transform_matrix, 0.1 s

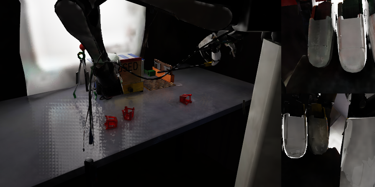R 399 -394 106, 15 9 -99, -98 18 -13, 14, tips 41 90 66, 42 50 71, 27 74 5, 41 73 -7, 56 69 -19. L 472 131 104, 21 -78 -59, 74 -27 62, 30, tips 34 -101 74, 36 -45 77, 19 -74 13, 33 -75 -2, 47 -74 -14. Camera -288 583 412, 73 -56 -38, -61 -79 0
right matrix: -0.162 -0.976 0.145 0.399 -0.980 0.177 0.091 -0.394 -0.114 -0.127 -0.985 0.106; gripper: 0.014; thumb: 0.041 0.090 0.066; index: 0.042 0.050 0.071; middle: 0.027 0.074 0.005; ring: 0.041 0.073 -0.007; little: 0.056 0.069 -0.019
left matrix: 0.638 0.739 0.214 0.472 0.570 -0.267 -0.777 0.131 -0.518 0.618 -0.591 0.104; gripper: 0.030; thumb: 0.034 -0.101 0.074; index: 0.036 -0.045 0.077; middle: 0.019 -0.074 0.013; ring: 0.033 -0.075 -0.002; little: 0.047 -0.074 -0.014

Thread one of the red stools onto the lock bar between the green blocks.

right matrix: -0.162 -0.976 0.145 0.399 -0.980 0.176 0.091 -0.394 -0.114 -0.127 -0.985 0.106; gripper: 0.000; thumb: 0.041 0.091 0.066
left matrix: 0.640 0.738 0.215 0.480 0.567 -0.265 -0.780 0.128 -0.519 0.620 -0.588 0.104; gripper: 0.000
